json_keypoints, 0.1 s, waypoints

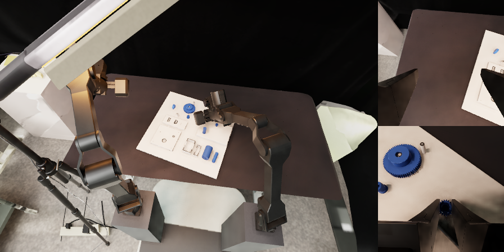R 468 -14 34, 57 29 -77, 44 -90 -1, 12. L 335 378 284, 58 7 -81, 12 -99 0, 79. Camera -165 42 848, 56 3 -83, 11 -99 3
{"right": {"points": [399.2, -48.8, 125.5, 460.7, 0.6, 33.7, 474.9, -28.1, 33.4]}, "left": {"points": [265.1, 369.7, 381.4, 340.8, 328.8, 284.1, 329.0, 427.5, 284.2]}}

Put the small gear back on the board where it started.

{"right": {"points": [399.2, -48.8, 125.5, 457.7, 6.7, 33.8, 478.0, -34.1, 33.3]}, "left": {"points": [264.8, 370.5, 382.0, 340.1, 329.1, 284.2, 328.2, 429.0, 284.6]}}
